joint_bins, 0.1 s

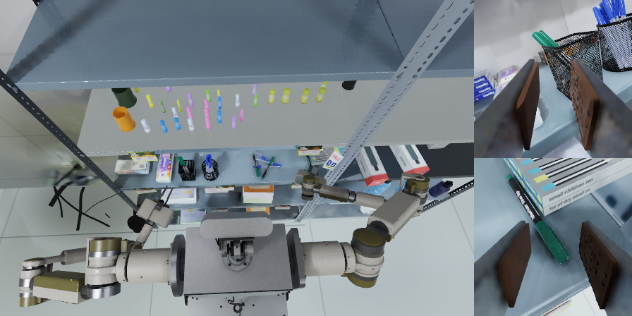R joints -38 39 -112 5 81 106, 490 -417 48, 68 -35 -64, -46 -89 0, 36. L joints 72 27 -98 101 62 -134, 399 315 93, 92 -40 -1, -38 -87 -30, 21. Camera -111 4 1361, 47 -2 -88, -4 -100 0

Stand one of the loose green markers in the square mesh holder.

126 129 133 127 126 130 94 128 128 128 128 128 128 66
